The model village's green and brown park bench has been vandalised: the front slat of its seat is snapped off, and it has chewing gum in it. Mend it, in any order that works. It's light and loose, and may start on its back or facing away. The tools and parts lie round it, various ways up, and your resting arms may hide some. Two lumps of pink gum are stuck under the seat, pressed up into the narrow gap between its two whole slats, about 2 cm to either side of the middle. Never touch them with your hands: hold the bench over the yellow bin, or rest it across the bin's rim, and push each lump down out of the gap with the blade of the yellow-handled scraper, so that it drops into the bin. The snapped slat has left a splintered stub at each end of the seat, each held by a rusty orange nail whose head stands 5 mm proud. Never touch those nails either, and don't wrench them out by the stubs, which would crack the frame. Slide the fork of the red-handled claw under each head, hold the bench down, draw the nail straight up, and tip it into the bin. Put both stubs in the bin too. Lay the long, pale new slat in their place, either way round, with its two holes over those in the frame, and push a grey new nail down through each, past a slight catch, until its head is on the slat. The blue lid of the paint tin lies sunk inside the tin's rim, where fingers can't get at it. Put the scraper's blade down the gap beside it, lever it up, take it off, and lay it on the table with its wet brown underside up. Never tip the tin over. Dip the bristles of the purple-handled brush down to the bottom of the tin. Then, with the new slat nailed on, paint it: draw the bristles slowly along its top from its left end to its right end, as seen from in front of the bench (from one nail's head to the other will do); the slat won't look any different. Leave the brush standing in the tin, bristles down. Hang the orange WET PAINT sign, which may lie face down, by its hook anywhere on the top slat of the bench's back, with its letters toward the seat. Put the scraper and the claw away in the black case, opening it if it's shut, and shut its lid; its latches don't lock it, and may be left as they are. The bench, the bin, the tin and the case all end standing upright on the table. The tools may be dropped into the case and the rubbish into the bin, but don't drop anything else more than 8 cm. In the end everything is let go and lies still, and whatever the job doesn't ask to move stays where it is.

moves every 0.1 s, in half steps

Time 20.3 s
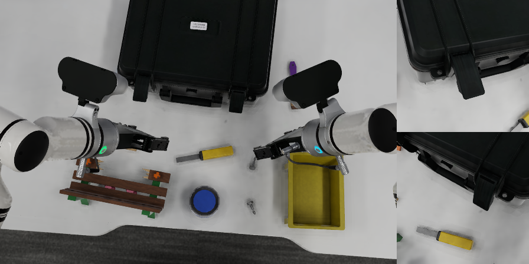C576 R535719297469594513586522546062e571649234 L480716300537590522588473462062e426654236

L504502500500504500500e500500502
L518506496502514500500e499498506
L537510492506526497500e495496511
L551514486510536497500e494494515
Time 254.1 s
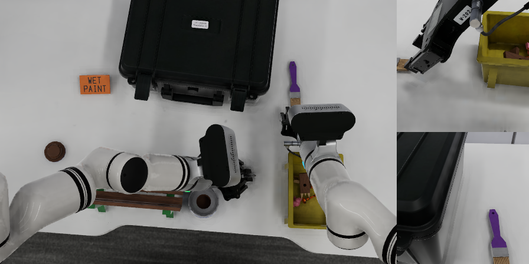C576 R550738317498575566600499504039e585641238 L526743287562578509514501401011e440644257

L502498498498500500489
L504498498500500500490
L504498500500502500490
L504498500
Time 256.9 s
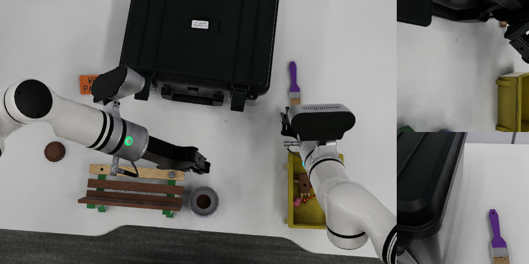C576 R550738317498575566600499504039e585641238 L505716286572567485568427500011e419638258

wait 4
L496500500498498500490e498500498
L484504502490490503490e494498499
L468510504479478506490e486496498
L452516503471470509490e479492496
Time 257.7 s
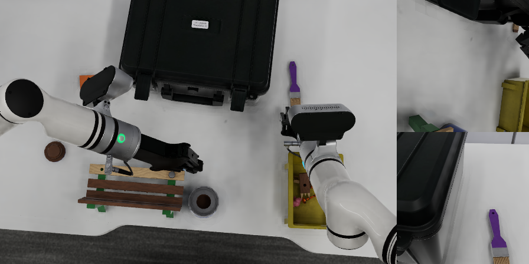C576 R550738317498575566600499504039e585641238 L501717287572568486569429515011e416638258

L438520503463462510490e475490495
L428522504457454513490e471490493
L420522505451450515490e469488491
L416520505451446513490e469486491
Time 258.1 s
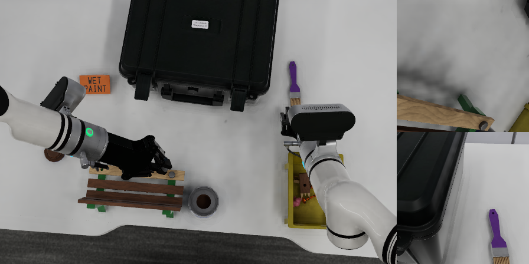C576 R550738317498575566600499504039e585641238 L486721287571570488562448559011e410635256

L414518504451444513490e464484488
L412518502453444513490e464484488
L416514503455446513490e468482487
L420512503459448511490e470484487
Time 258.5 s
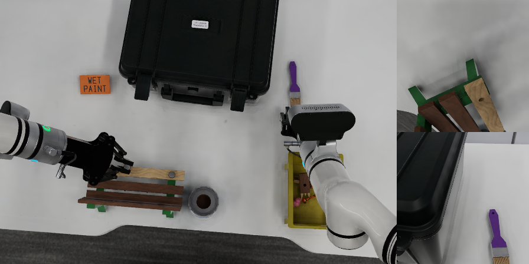C576 R550738317498575566600499504039e585641238 L469724288568572492533479592011e404632254

L430508502465454510490e475486489
L441506498471462507490e479486488
L458504499480472504490e485490492
L472504499488482503490e489494495
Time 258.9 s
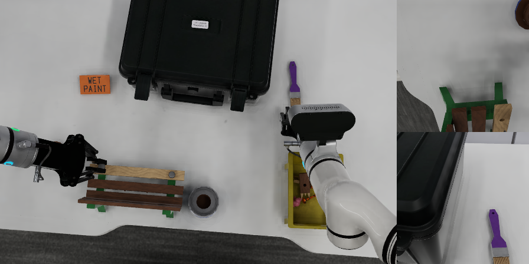C576 R550738317498575566600499504039e585641238 L459725288567574494511498599011e400630252

L488502501494494503490e496498498
hold
hold
hold
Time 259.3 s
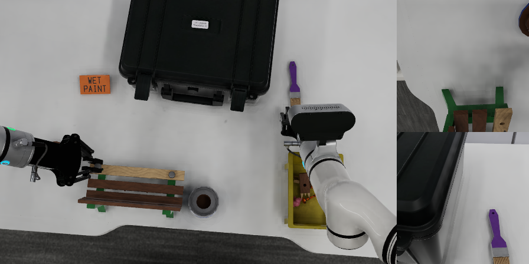C576 R550738317498575566600499504039e585641238 L458725288566575494508500600011e400630252

hold
L502504500
L502508500
L502508498
L502504498
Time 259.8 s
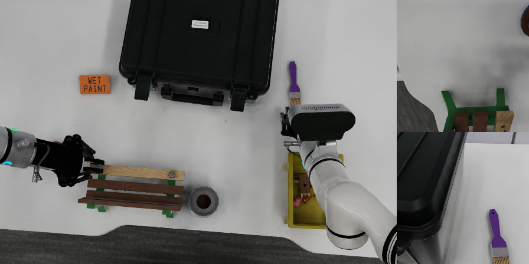C576 R550738317498575566600499504039e585641238 L458726288566575494508500600011e401630252

L500506500
L500508500
L502506500
hold
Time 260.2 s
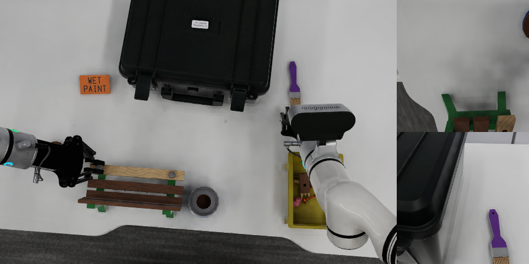C576 R550738317498575566600499504039e585641238 L458728288566575494508500600011e402631252

L500504500
L500506500
L502506500
hold
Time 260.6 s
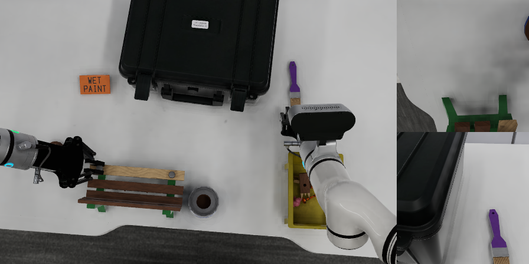C576 R550738317498575566600499504039e585641238 L458729288566575494508500600011e403632253

L502502502
L502504502
L502506500
hold
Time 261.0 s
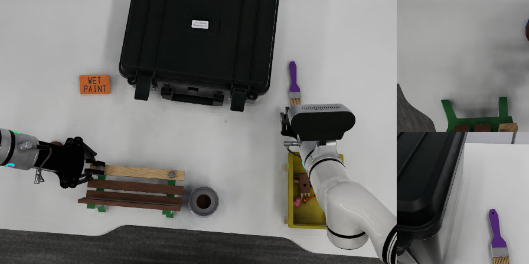C576 R550738317498575566600499504039e585641238 L458730288566575494508500600011e404633253

hold
hold
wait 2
L502500500500500500514
L502500500500500500511
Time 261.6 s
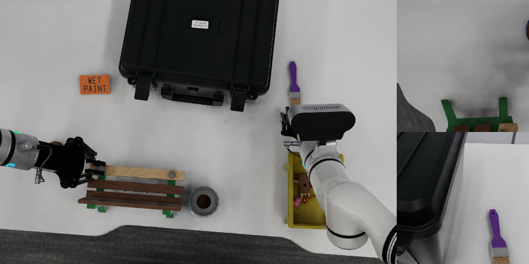C576 R550738317498575566600499504039e585641238 L458730288566575494508500600016e404633253

L500500500500500500508
hold
hold
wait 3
L500490500
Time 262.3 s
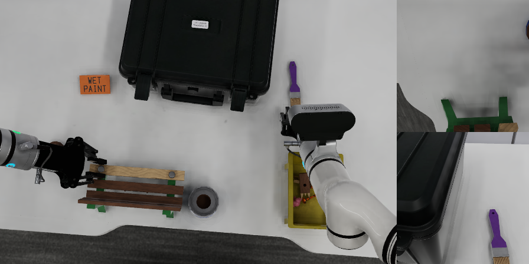C576 R550738317498575566600499504039e585641238 L458730288566575494508500600021e404633253

L498478500
L496482502501500510500
L496492502502500520500
L502496504505502528500
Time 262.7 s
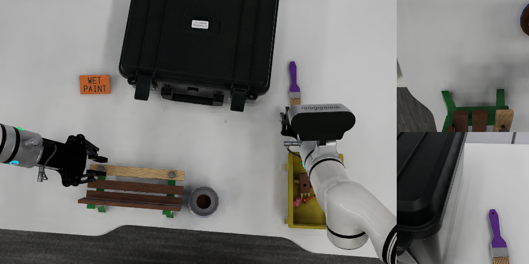C576 R550738317498575566600499504039e585641238 L459727288559580495507502600021e399627253

L501500508506502534500
L505500511506504536500
L503500512506506534500
L503498510506506521500
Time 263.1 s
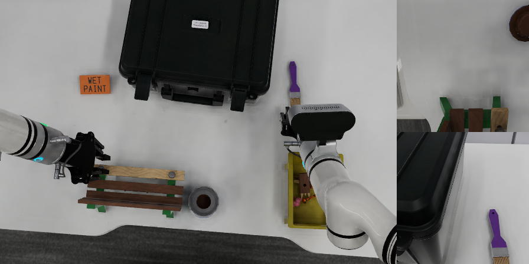C576 R550738317498575566600499504039e585641238 L460727290540592496507501600021e400616262

L501500508506506519500
L499502506503502524500
L505498509504504522500
L505500508504506518500e526504515
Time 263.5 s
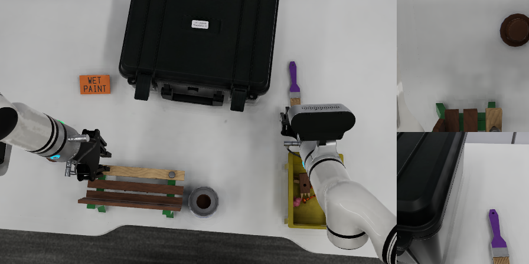C576 R550738317498575566600499504039e585641238 L460727291525597498507500600021e406612269

L504504504502504516500e521518508
L502506502502502514500
L502504500501502508500
L500506500
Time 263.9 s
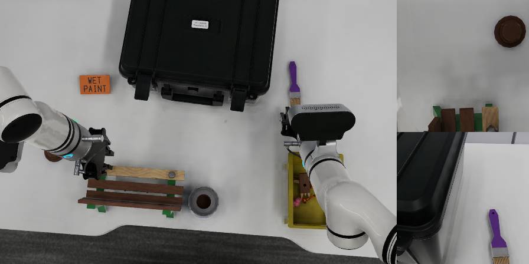C576 R550738317498575566600499504039e585641238 L461728291518598499508500600021e410614270

L498508498e495522489
L496508500e492524487
L496508496
L496508498
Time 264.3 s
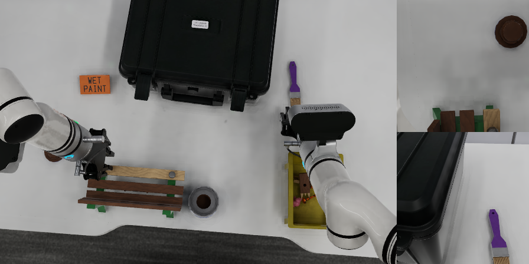C576 R550738317498575566600499504039e585641238 L461729291518598499508500600021e409617269

L498508498
L496508498
L498506500
L498504500
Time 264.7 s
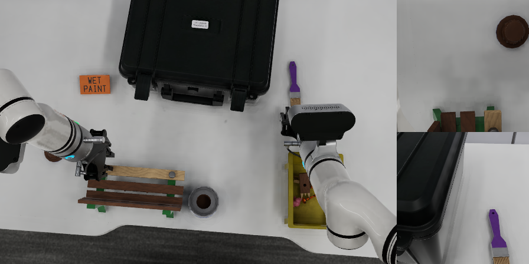C576 R550738317498575566600499504039e585641238 L461730291518598498508500600020e410617269

L498504500
L498504500
L498504500
L498504500
L498504500
L498504500
L498504500
L498504500
L498504500
L498504500
L498504500
L498492500
L498482500
L496474500
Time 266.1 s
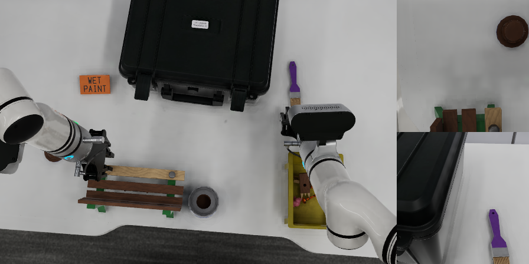C576 R550738317498575566600499504039e585641238 L461728291518598498508500600020e409616269

L496474502
L498484502
L498494502
hold
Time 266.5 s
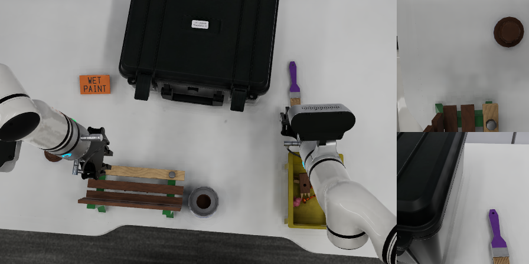C576 R550738317498575566600499504039e585641238 L461725291518598498508500600020e408614269

hold
R501504506e496502500
R499512524e481504510
R497518543e462504522
R492520551e451504528
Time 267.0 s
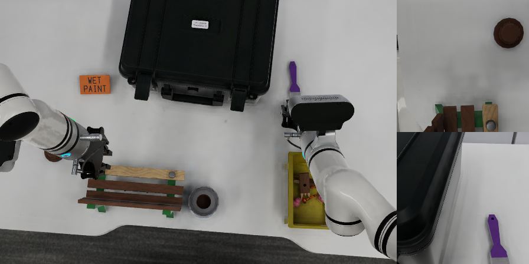C576 R551740323498575566600499504039e580642240 L460725291518598499508500600020e408614269

R489518549e447504526
R489514542e452502521
R489508525e465502514
R491502511e485500506
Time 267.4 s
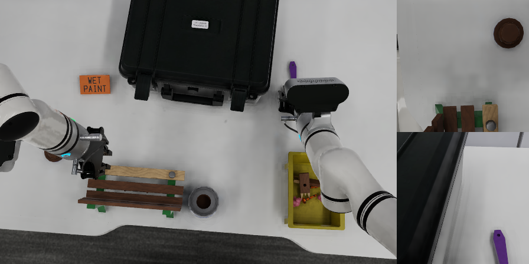C576 R551743330498575567600499504039e573642244 L460725291518598499508500600020e408614269

R494500501
hold
hold
hold
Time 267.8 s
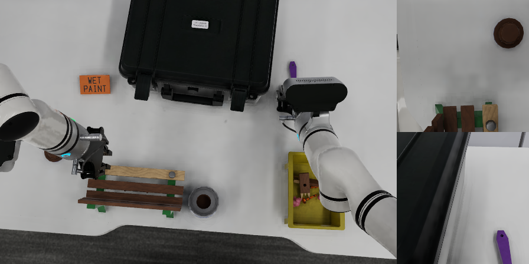C576 R550743330497575566600500504039e572642244 L460725291518598499508500600020e408614269

hold
R502500500500500500461
R502500500500500500461
R502500500500500500475
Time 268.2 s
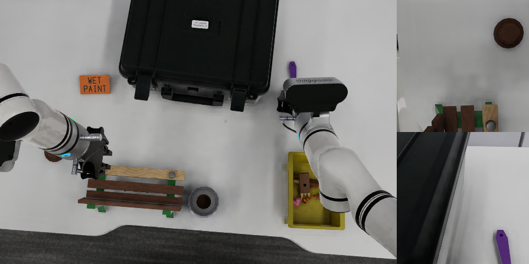C576 R550743330497575566600500504020e572642244 L460725291518598499508500600020e408614269

R500500500500500500481
R500500500500500500481
R500500500500500500481
R500496504502496500490e506500497
R501484508502488504490e528492497
R505466511505478508490e556482496
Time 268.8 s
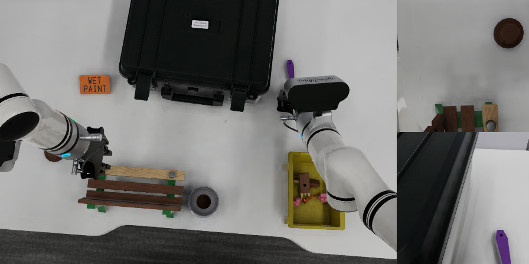C576 R549741330491574567599502511020e577641243 L460725291518598499508500600020e408614269

R513444513507468507490e581470491
R518424502511458505490e597458481
R516404484513452507490e606444472
R518396460512444503490e606432462
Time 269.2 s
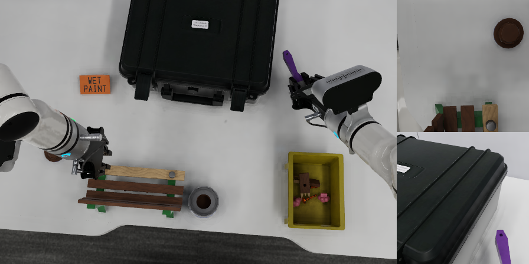C576 R549724328465568565590504544020e595632239 L460725291518598499508500600020e408614269

R517392434512440499490e600422457
R515394414512442497490e587418452
R509406400510446497490e573420450
R509424398506454495490e555428456
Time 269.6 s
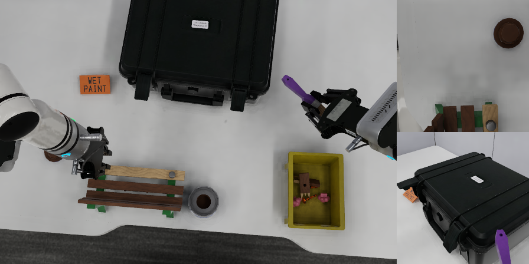C576 R549706313444564553567498574020e610619231 L460725291518598499508500600020e408614269

R507444415504464496490e538442464
R506466447504478496490e522464477
R506486479500492498490e509484491
R502496496
